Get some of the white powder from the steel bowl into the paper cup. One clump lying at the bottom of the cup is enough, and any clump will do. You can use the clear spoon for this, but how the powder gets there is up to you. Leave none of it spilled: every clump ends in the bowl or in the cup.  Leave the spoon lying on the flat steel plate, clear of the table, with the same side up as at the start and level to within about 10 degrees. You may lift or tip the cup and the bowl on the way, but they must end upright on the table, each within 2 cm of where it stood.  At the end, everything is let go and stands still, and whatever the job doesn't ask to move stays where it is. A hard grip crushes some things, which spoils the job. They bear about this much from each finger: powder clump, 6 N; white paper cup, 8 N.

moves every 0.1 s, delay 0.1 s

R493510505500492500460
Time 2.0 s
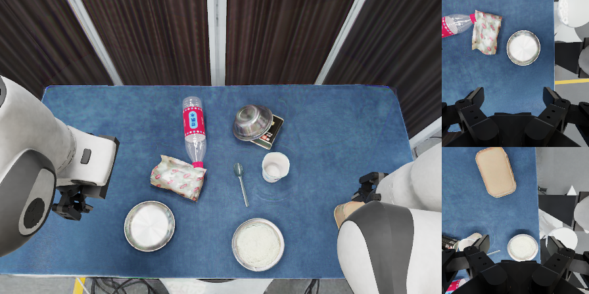C567 R562653271499600496491496401085e550566156 L436649288498600503487503401085e426566168

R485519510500483500460
R480526513500481500460
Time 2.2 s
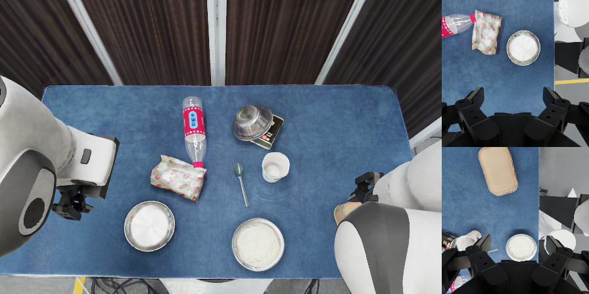C567 R560655272499600496500496400076e551565157 L436649288498600503487503401085e426566168

R482525513501481500460
R484522512501481500463
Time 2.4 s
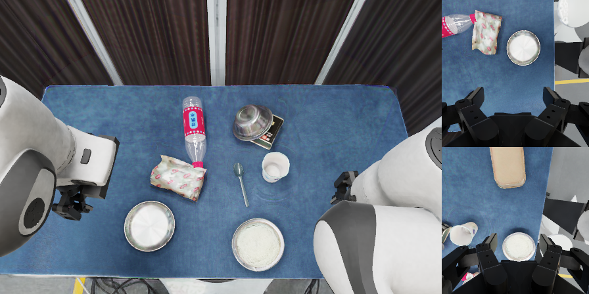C567 R555661274499600496514496401058e553563162 L436649288498600503487503401085e426566168

R484523512501481500472
R483523513500482500481
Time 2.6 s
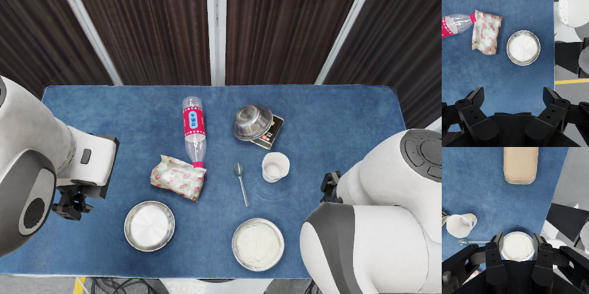C567 R552665277500600497529497404039e554562165 L436649288498600503487503401085e426566168

R483523513500482500491
R483523512500481500500
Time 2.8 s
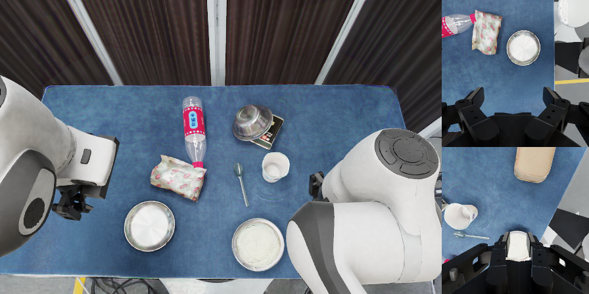C567 R548670279500600497542497409025e555561171 L436649288498600503487503401085e426566168

R483523512501481500500
R484523512501481500500
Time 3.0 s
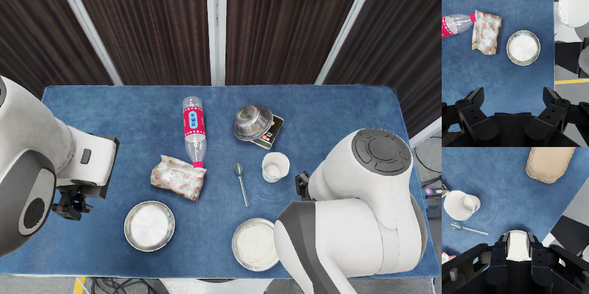C567 R544675281501600497555497416025e555559177 L436649288498600503487503401085e426566168

R483523512501481500500
R483523513500481500500
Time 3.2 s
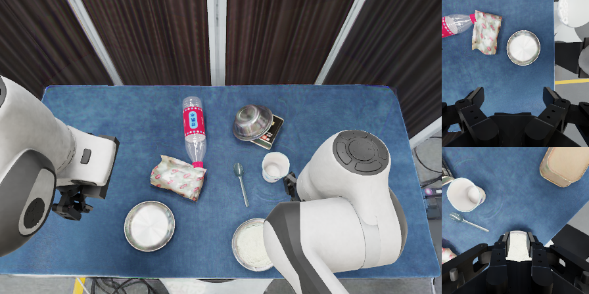C567 R540681284501600498569498428026e555558184 L436649288498600503487503401085e426566168

R483523514500481500500
R484523514500482501500
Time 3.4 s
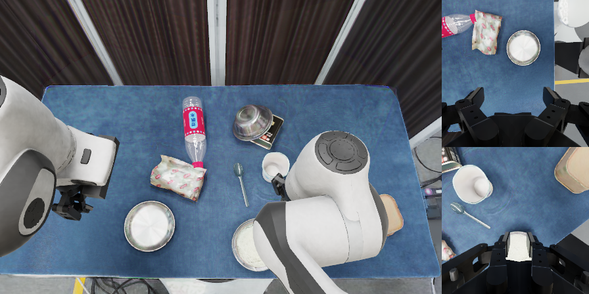C567 R537684286501600498577498436026e554558189 L436649288498600503487503401085e426566168

R483523512500482501500
R483523512500481501500
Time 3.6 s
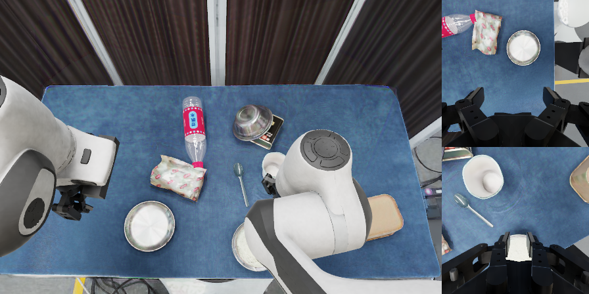C567 R534689289501600499585498447026e553558196 L436649288498600503487503401085e426566168

R481523513501481501500
R482523513501481501500
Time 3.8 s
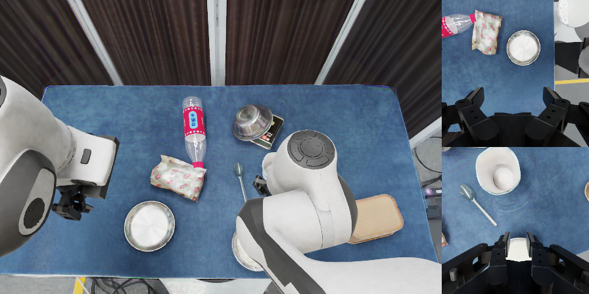C567 R530694291501600499592498460026e551559202 L436649288498600503487503401085e426566168

R482523512500481500500
R482523512500482500500
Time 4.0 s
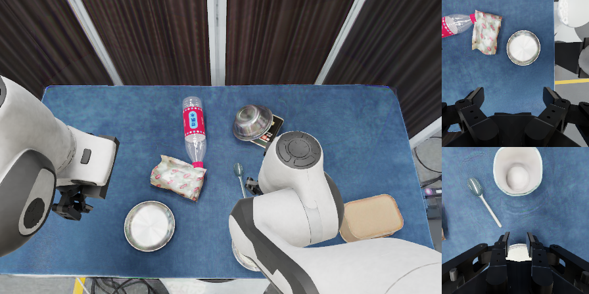C567 R526699293501600500597499474026e549560208 L436649288498600503487503401085e426566168

R482523513500482501500
R490514508500489501500
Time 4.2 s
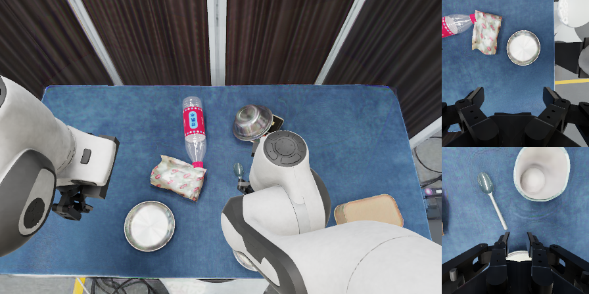C567 R522705296501600500600499492026e546562215 L436649288498600503487503401085e426566168

R491512507500491501500
R490511507500488500500
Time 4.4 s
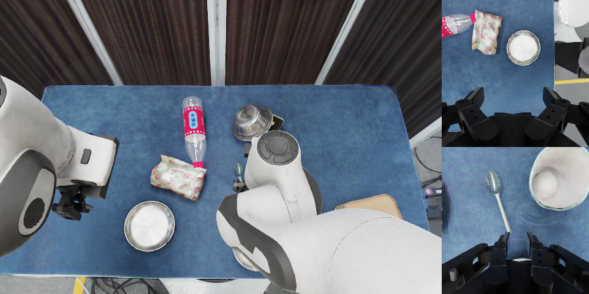C567 R520706297500600500600500498026e545563219 L436649288498600503487503401085e426566168

R488516507500489500500
R493511506500494500500
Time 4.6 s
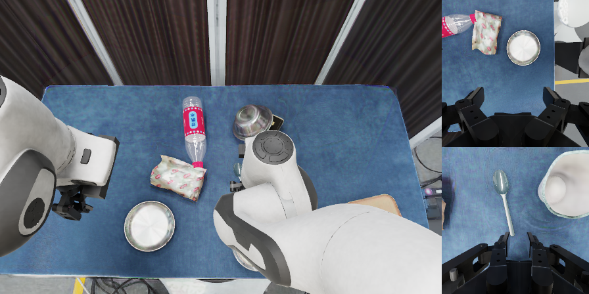C567 R518709298500600500600500505026e544564221 L436649288498600503487503401085e426566168

R496506504500495500500
R496505504500494500500
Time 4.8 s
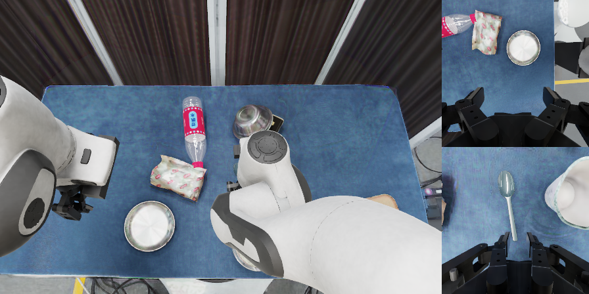C567 R517711299500600500600500509026e543566224 L436649288498600503487503401085e426566168

R494508504500494500500
R495508504500495500500
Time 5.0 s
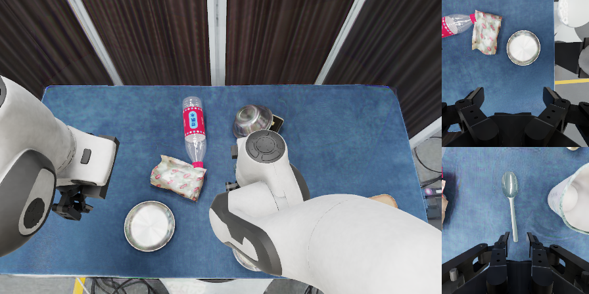C567 R516712300500600500599500514026e542566225 L436649288498600503487503401085e426566168

R496507503500495500500
R496506504500495500500
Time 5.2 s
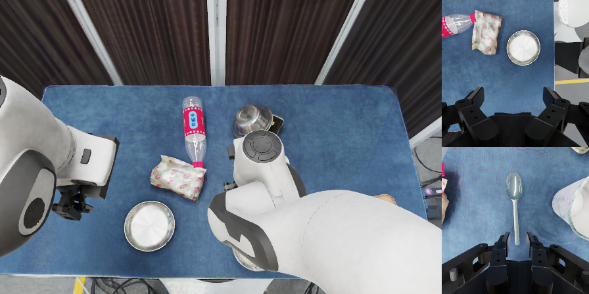C567 R515713300500600500598500517026e542567227 L436649288498600503487503401085e426566168

R496506504500496500500
R497505503500497500500
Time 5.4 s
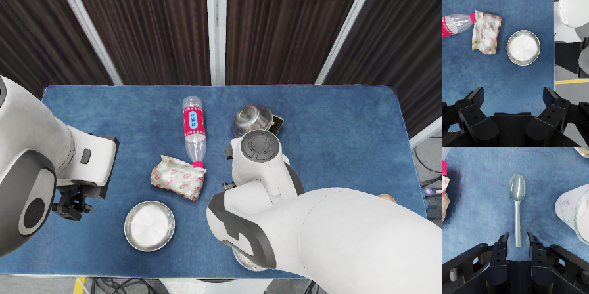C567 R514714301500600500598500521026e541568228 L436649288498600503487503401085e426566168

R498503501
R500501501
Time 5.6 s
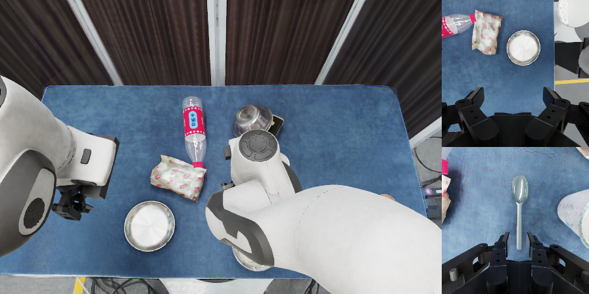C567 R514715301500600500597500522026e541568229 L436649288498600503487503401085e426566168

R500501501
hold
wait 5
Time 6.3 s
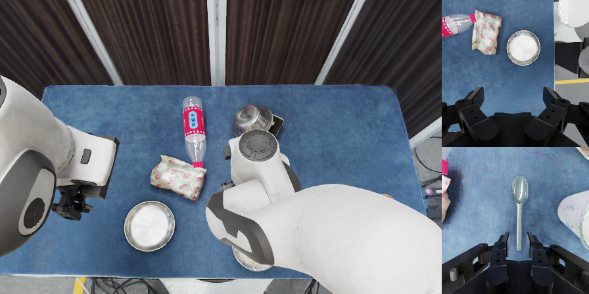C567 R514716302500600500597500523026e541568229 L436649288498600503487503401085e426566168

R500503499
R501505498
R502507498
R502507498501499501500
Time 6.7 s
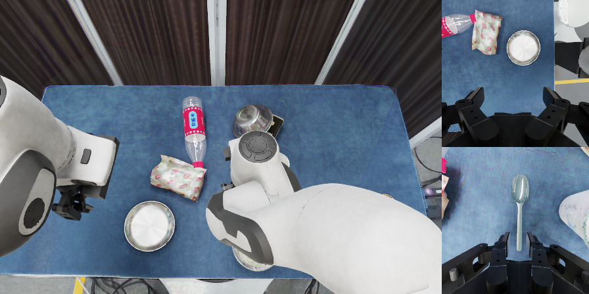C567 R514717301500600500597500523026e541569230 L436649288498600503487503401085e426566168

R501506498
R501506497
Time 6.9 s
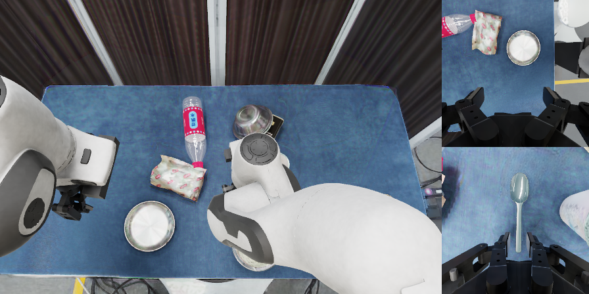C567 R514718301500600500597500523026e541569231 L436649288498600503487503401085e426566168

R500506499
R500507500
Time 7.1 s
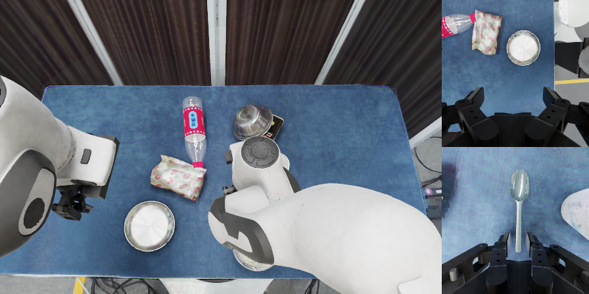C567 R514719301499600500597500524026e541570231 L436649288498600503487503401085e426566168

R500507500
R501506500
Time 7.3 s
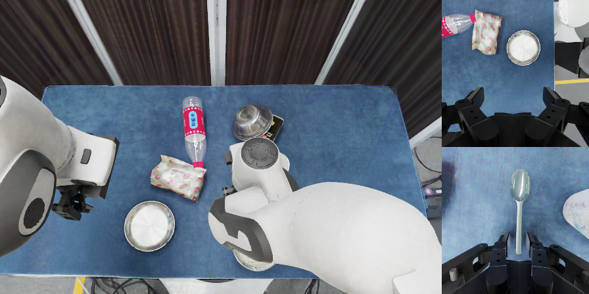C567 R514721300499600500597501524026e540571233 L436649288498600503487503401085e426566168

R501505501
R501505501
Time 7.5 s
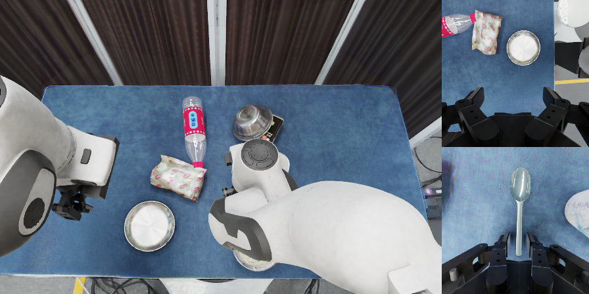C567 R514722300499600500597501524026e540571233 L436649288498600503487503401085e426566168

R501507501
R500500500
R500500500
R500499500
R501498499
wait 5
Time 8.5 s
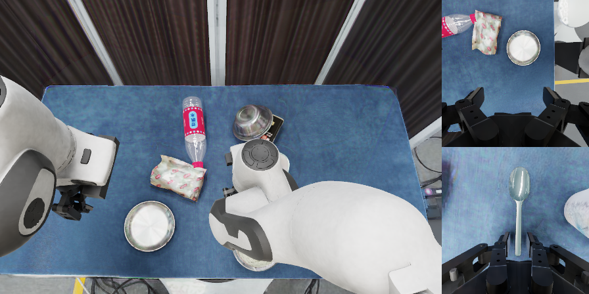C567 R514722300499600500597501524026e540571233 L436649288498600503487503401085e426566168

hold
hold
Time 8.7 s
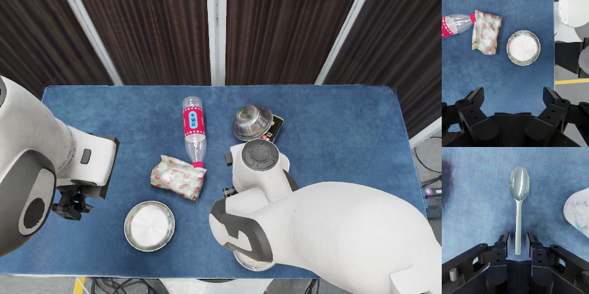C567 R514722300499600500597501524026e540571233 L436649288498600503487503401085e426566168

hold
R500500500500500500483
R500500500500500500483
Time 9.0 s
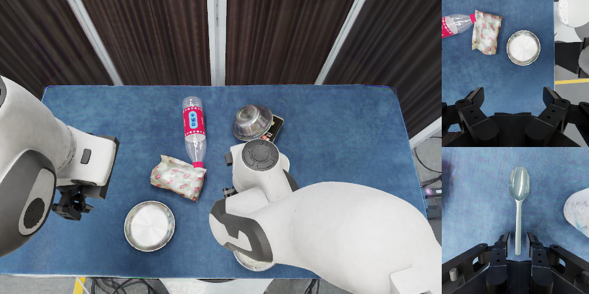C567 R514722300499600500597501524024e540571233 L436649288498600503487503401085e426566168

R500500500500500500486
hold
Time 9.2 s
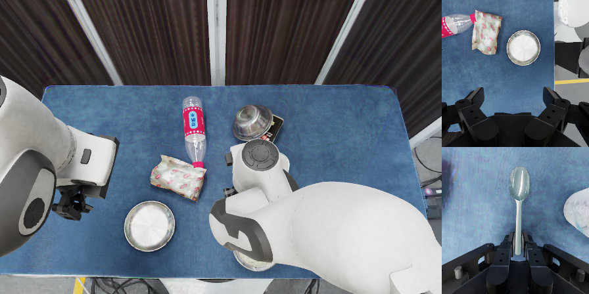C567 R514722300499600501597501524009e540571233 L436649288498600503487503401085e426566168

hold
R500499500
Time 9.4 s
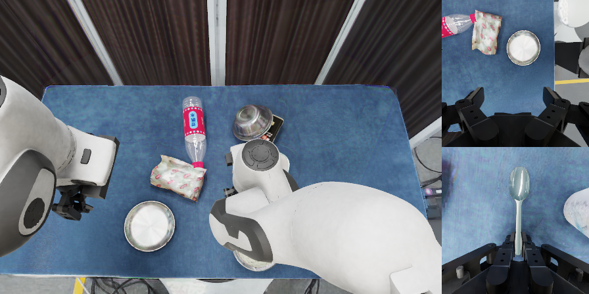C567 R514722300499600501597501524008e541571233 L436649288498600503487503401085e426566168

R500494500
R500489500
R498479497498502500500
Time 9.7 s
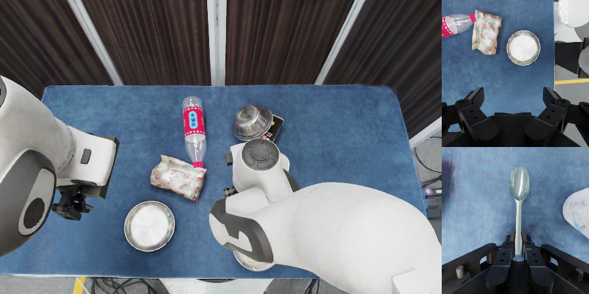C567 R515720300499600501597500524008e541570232 L436649288498600503487503401085e426566168

R496473493497505500500
R495469492496506499500
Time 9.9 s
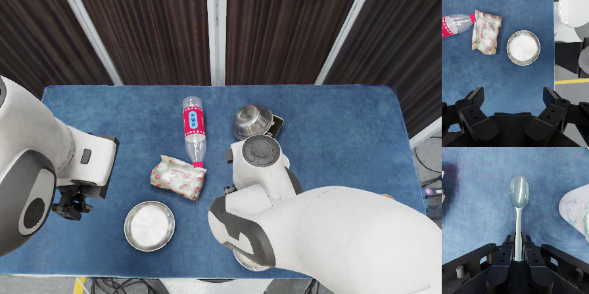C567 R514716300500600499598501521008e542568228 L436649288498600503487503401085e426566168

R497471492496506499500
R496463485494509499500
